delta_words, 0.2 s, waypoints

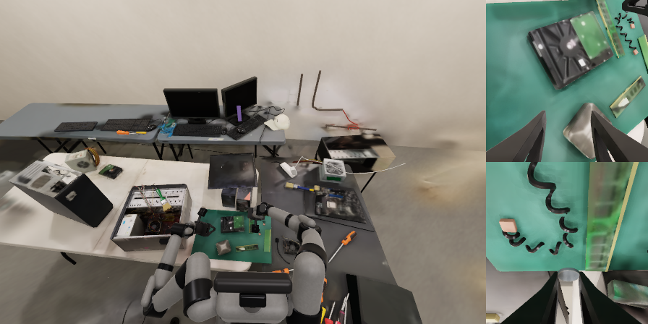R 66 1176 622, 5 95 32, -99 1 12, 18. L -201 1111 510, 59 74 33, 79 -44 -42, 41. Camera 1223, -1 73 68, 100 2 0

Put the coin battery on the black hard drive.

R left 2 up 3 away 2 tipaway 1 close 5 L right 0 close 1
